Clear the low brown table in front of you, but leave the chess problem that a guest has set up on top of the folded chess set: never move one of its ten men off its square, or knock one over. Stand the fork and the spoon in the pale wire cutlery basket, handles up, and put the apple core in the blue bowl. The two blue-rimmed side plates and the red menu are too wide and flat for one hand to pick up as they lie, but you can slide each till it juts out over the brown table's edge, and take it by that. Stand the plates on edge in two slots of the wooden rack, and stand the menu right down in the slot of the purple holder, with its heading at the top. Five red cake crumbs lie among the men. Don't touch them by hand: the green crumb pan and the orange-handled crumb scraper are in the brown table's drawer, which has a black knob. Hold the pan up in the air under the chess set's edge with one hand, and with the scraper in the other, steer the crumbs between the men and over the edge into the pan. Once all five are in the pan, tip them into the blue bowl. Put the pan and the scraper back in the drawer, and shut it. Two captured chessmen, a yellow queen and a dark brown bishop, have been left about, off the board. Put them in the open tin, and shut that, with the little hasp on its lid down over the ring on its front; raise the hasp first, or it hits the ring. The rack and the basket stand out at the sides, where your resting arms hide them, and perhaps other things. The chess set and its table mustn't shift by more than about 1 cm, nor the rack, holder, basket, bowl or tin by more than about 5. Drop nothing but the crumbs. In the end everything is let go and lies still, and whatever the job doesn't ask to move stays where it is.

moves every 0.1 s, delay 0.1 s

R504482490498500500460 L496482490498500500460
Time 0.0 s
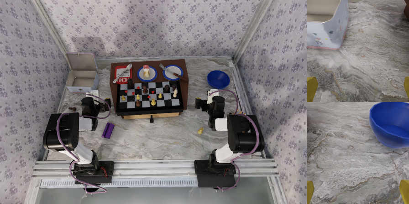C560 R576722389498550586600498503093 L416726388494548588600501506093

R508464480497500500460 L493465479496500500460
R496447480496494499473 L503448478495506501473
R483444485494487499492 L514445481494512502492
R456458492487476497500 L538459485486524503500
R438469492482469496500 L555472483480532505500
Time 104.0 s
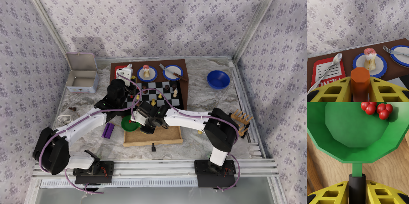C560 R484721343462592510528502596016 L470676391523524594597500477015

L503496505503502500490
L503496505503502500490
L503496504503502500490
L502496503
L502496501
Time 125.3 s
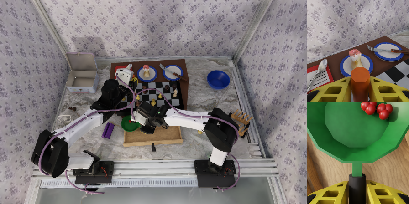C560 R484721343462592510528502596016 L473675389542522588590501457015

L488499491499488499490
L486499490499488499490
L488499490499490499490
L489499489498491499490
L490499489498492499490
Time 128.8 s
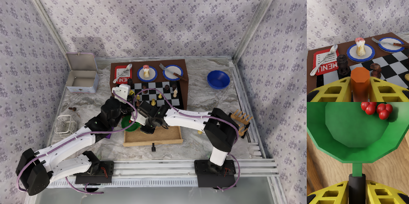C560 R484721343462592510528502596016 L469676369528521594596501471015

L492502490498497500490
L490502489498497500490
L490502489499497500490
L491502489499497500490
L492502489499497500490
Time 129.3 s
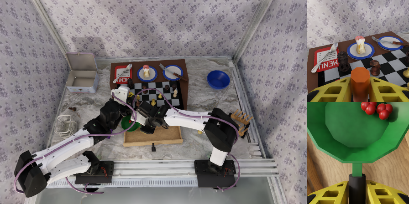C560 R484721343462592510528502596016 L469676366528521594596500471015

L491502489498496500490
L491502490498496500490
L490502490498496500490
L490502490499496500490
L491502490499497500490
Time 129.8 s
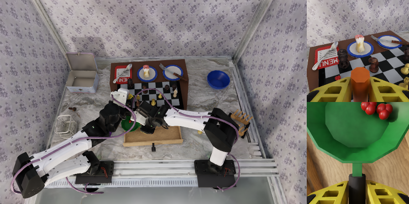C560 R484721343462592510528502596016 L468675364528521594596500471015

L490502489499497500490
L490503489498497500490
L490503490498497500490
L490503490498496500490
L490503490499496501490
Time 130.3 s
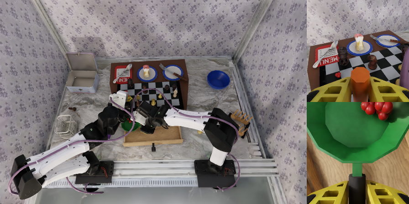C560 R484721343462592510528502596016 L468675361529521593596500471015

L490503491499496501490
L490503490499496500490
L490502490499497500490
L491503491499497500490
L491502494499497500490
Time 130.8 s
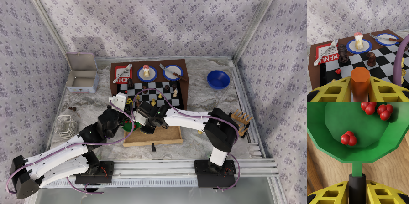C560 R484721343462592510528502596016 L468675358529521593596500471015

L492503496498496501490
L492503496498497501490
L492502497499497500490
L493501497499497500490
L494500498
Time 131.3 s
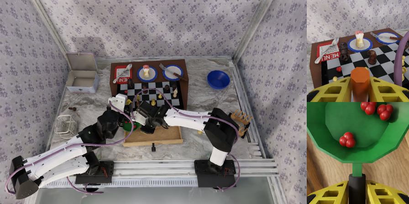C560 R484721343462592510528502596016 L467676357528522594596500472015

L496501498
L497501499
hold
hold
hold
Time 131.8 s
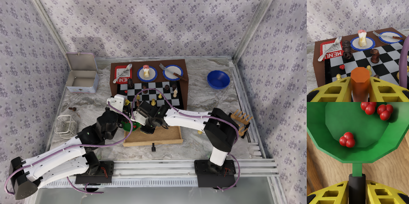C560 R484721343462592510528502596016 L465676356526523594596500474015

hold
R503500502500497500490 L500481502
R506500505500494500490 L499464503500500501490
R508501506500491500490 L498446510500497500490
R509501506499489500490 L498438515501496499490
R509501504498488500490 L492452529500489500490
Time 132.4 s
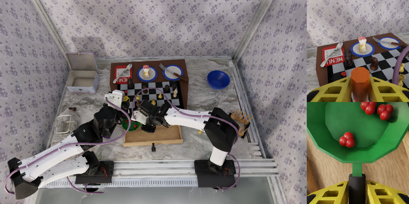C560 R485721345462592510525500597016 L465664357525521595597498475015

R508501501498488500490 L489469541499484502490
R506501498497490500490 L486482548498479503490
R503501496497493500490 L484483550499477501490
R502500494497495500490 L483485548500475499490
R501500494497496500490 L479483546502474497490
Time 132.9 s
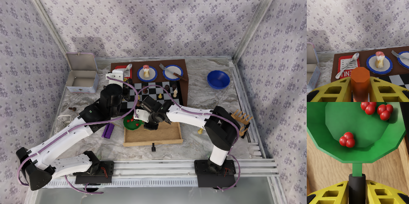C560 R487721347461592508516499599016 L462656374502524597600502497015

R501500495497497500490 L479486545503474498490
R501500495496497500490 L479492544502475498490
R501500496497498500490 L483494538502481499490
R500500498 L486494532502487498490
L488496526503492498490
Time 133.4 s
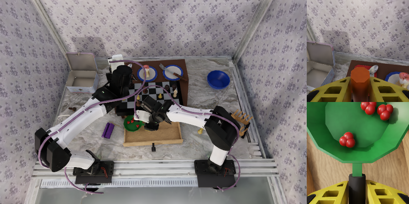C560 R488721346461592504513501599016 L457655391475524594597502525015

L491496524503495498490
R499499501 L495503519504497498490
R499499502 L499508516504499498490
R499499502 L502515512504500497490
R499499502 L501525510503500499490
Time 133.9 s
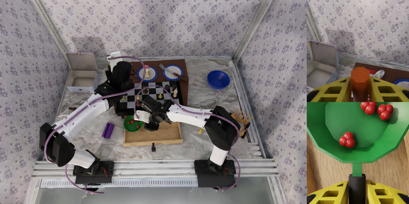C560 R488721345461592503513502599016 L454657396470523592595501531015

L501529509
L501528509
L502524509503500498490
L502523509503500498490
L501521509
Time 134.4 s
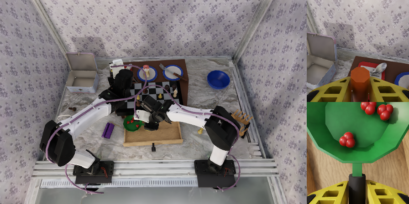C560 R487721346461592504513502599016 L454669396470524592595501531015

L501520508502500499490
L501513508
L501506508
L501502508
L500502507
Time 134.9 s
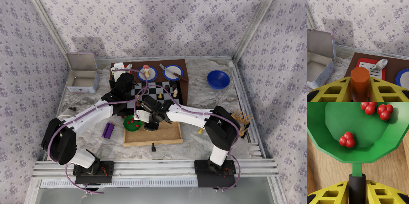C560 R487721346461592504513502599016 L454674396470523592595501531015

L500504507
L500504507
L500504506
L500503503
L501501501
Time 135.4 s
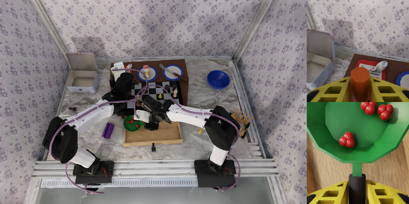C560 R487721346461592504513502599016 L454674398469522592595500532015

hold
hold
hold
hold
hold
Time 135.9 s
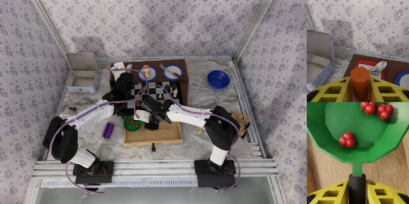C560 R487721346461592504513502599016 L454675398470522593595500531015

L502501499
L503501497
L505501496500501500490
L506501495
L505501494
L507499493
L508499491
L507498490
L504498490
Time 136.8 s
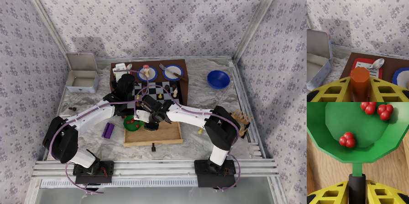C560 R487721346461592504513502599016 L456675397472523593596500529015

L502499490
L502499489
L501499489
L502499488
L502499488
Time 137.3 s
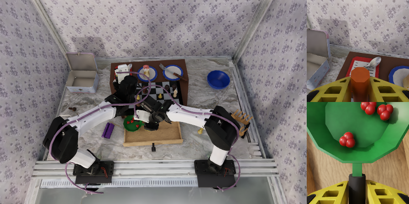C560 R487721346461592504513502599016 L459675395472522594596500528015

L501499488
L502499488499499500490
L501499487
L500499488
L501499487499499501490
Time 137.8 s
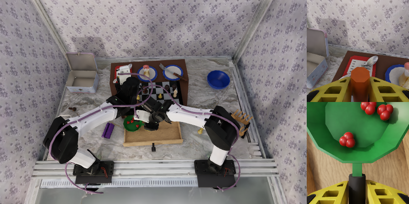C560 R487721346461592504513502599016 L461675394473521594596499528015

L500500500500500500490
L500500500
hold
L502500499
L499499500
L496499500500499500490
L496499500
L494498500
L492498500
L491498499500498500490
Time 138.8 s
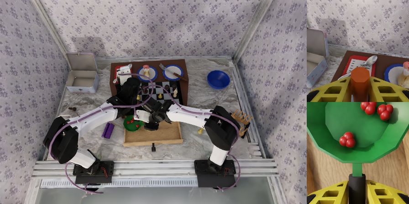C560 R487721346461592504513502599016 L461675393473521594596499528015

L500500500500500500490
L500500500
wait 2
L498499500
L496498500499499500490
L495497500
L493496499499498500490
L491496498499497500490
L490496497499497500490
L492496494499497500490
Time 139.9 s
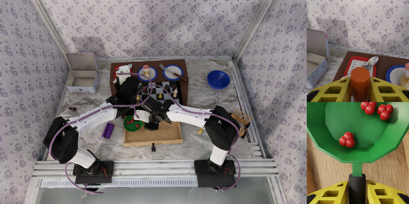C560 R487721346461592504513502599016 L460675394473521594596499528015

L494496492
L494497492
L495497489498498501490
L496497487498499501490
L496497487
L498497486499500501490
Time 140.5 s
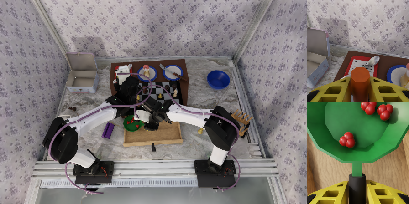C560 R487721346461592504513502599016 L460675394472522594596499528015

L500498486
L499497487500500500490
L500498487500501500490
L500498487499502500490
L501498488
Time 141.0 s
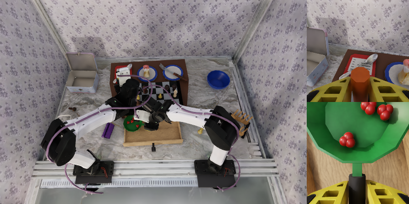C560 R487721346461592504513502599016 L461675391474522594596499526015

L503498488499503500490
L504498488499505500490
L504498488499505500490
L505498488499507500490
L507498489499509501490
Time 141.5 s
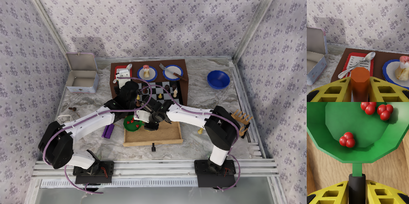C560 R487721346461592504513502599016 L462675389477522595597499523015

L500500500500500500490
L500500500500500500490
hold
hold
hold
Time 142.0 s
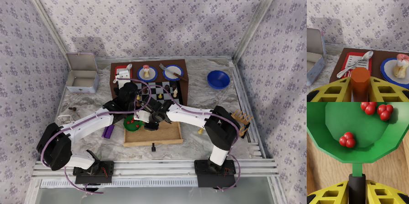C560 R487721346461592504513502599016 L462676388480522596598499520015

L503499497
L505498495499501501490
L504498496
L505498494499503501490
L505497493499504501490
L505497492499508501490
L506497490499512501490
L506497488500514501490
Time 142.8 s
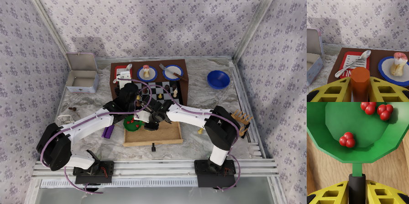C560 R487721346461592504513502599016 L464676387484522596599500517015

L507497488500514500490
L507497491500511500490
L507497491500510500490
L506497491500510500490
L505497491501509500490
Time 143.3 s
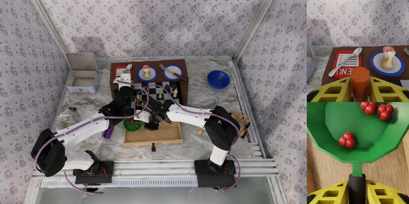C560 R487721346461592504513502599016 L466676383496523597600500504015

L505498490500509500490
L504498489501509499490
L503498490500508499490
L503498489500508500490
L503498489500509500490
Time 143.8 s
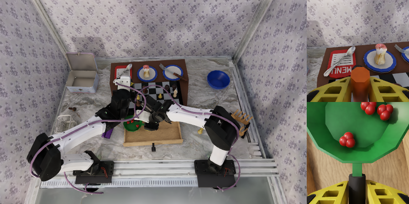C560 R487721346461592504513502599016 L467676381505522597600500495015

L502498490500508500490
L502498489500507500490
L502498490500506500490
L502499489500505500490
L502499488500505500490
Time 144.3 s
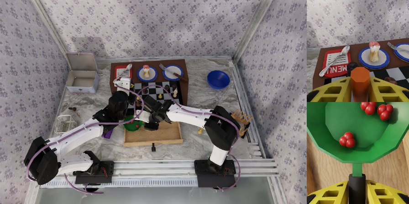C560 R487721346461592504513502599016 L468676378512522597599499488015

L501499487500505500490
L500499488500505501490
L501499487500505501490
L501499487500504501490
L501499488499504501490
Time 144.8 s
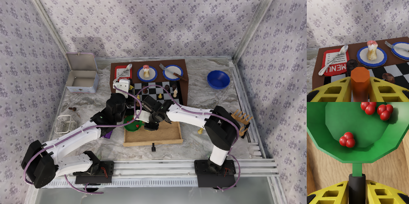C560 R487721346461592504513502599016 L468676376515522596599499484015

L501499487499503501490
L500500487499503501490
L500500487
L498500487
L498500487
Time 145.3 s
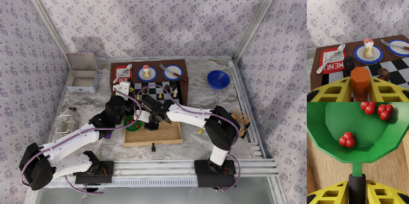C560 R487721346461592504513502599016 L468676373519522596598499481015

L498500488
L497500488
L495500488500500500490
L494500489
L493500489
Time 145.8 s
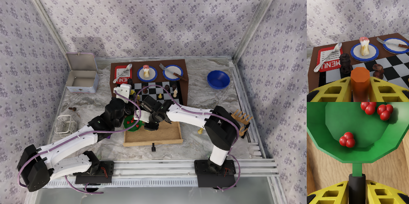C560 R487721346461592504513502599016 L470676369522522595598500478015

L494500489
L495500490
L494500489
L493501489499499500490
L493501489
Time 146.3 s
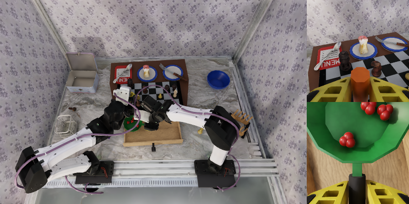C560 R487721346461592504513502599016 L470676366523522595597500477015

L492501489
L494501489
L494501490
L493501490
L492501489
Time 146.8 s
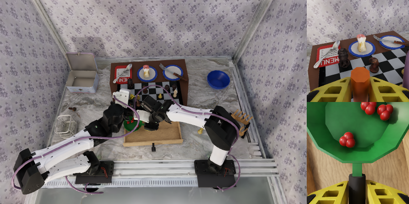C560 R487721346461592504513502599016 L470676364524522595597500476015

L493502489
L493502489
L492502489
L492502490
L492502490
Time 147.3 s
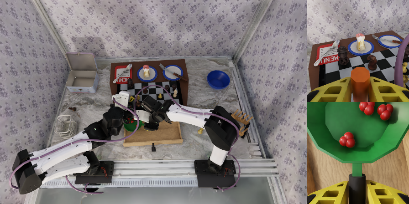C560 R487721346461592504513502599016 L470675360524521595597500475015

L492502490
L493501491
L492501493
L492501496
L492501497
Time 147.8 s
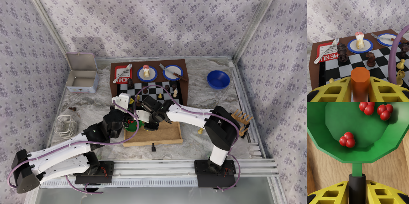C560 R487721346461592504513502599016 L470676358524522595597500475015

L493500497
L493500497
L494500498
L496501499
L498502499
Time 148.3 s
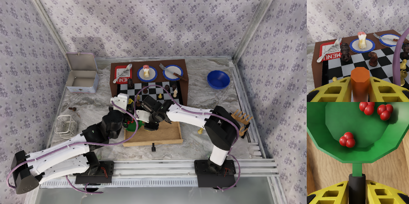C560 R487721346461592504513502599016 L468675357522522595597499477015

hold
hold
hold
hold
R510498488 L502497492499502502490
R520497476 L503496483499503504490
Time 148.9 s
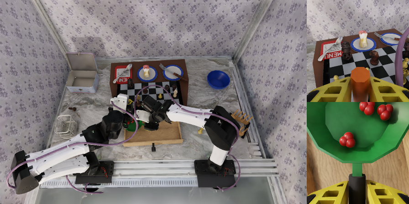C560 R487721346461592504513502599016 L468676357522523595598500478015

R537493471 L512492482496510512490
R545484474 L518488486494515518490
R555477481501501503490 L524488492492518524490
R566479485500501501490 L530495492489523529490
R576483486498501499490 L531511491486525532490
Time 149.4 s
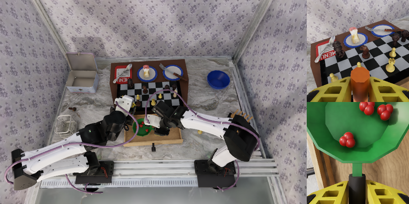C560 R503718339461592506516500599016 L473672351530531590593513465015

R577485481497499498490 L532522489484526534490
R576487476495497498490 L530531487482526534490
R575488473494495499490 L527532487482526532490
R573490472494495499490 L525536487480525531490
R570491471493494500490 L522540486479524530490
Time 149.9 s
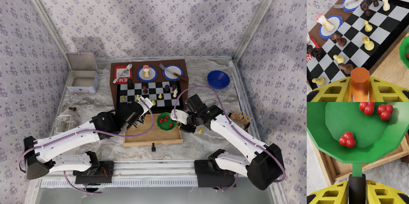C560 R535709341463592514527496596016 L484681349533562571568536436015

R560493476493498501490 L519545485477523530490
R551492482493501502490 L516548484475522529490
R538489494496506504490 L512550482473520528490
R531486506499510505490 L509552481472519528490
R525488515500516506490 L504554478470518527490
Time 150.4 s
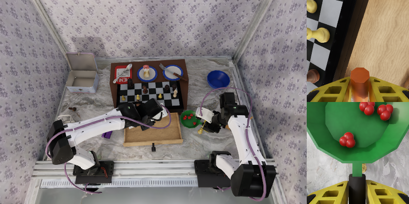C560 R562707341469593517542498591016 L492699345518588543536535413015

R523489521500520506490 L500556476469517527490
R521489527501525506490 L497557475468515527490
R522488532502528506490 L496557475467514527490
R523489537503531505490 L494537480475510519490
R525490540504533504490 L492518485483506511490
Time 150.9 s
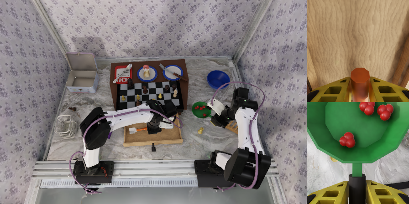C560 R575705350472593523567502574016 L495722341491599512511513401015

R522492543504534503490 L491500488489503505490
R520493545504535502490 L493496492492502503490
R515494549504536502490 L494496493493501503490
R512494551504537501490 L495496494493501503490
R504496554504537502490 L495497495494500503490
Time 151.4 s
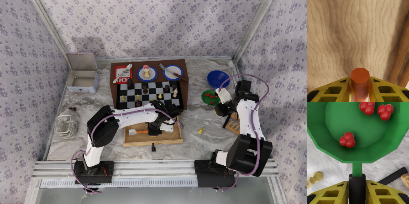C560 R583706364482593532591504541016 L495724339487599505507506400016

R502497556505538502490 L495500495495500503490
R499499557505538502490 L495504495496500503490
R497499558506538502490 L496505497498500502490
R495499558506539502490 L498504499
R495499558506539501490 L499503500
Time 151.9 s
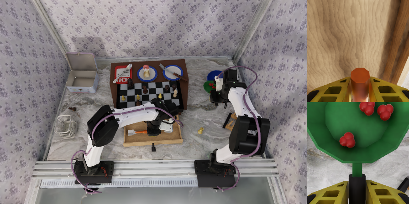C560 R582710382494594534600506500016 L493723337485599500507501400016

R495499557506539501490 L499502500
R496500555505539501490 L499502500
R496501553505539501490 L499502500
R495502550504539501490 L499502500
R494504547502538501490 L499502500
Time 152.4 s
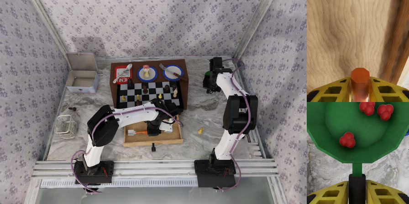C560 R579713405508593536590509458016 L493723337485599500507501400016

R493506543500536501490 L499502500
R496504525499526500490 L499502500
R499502505498517499490
R502500490497510497490
R502498491497506497490 L502500502
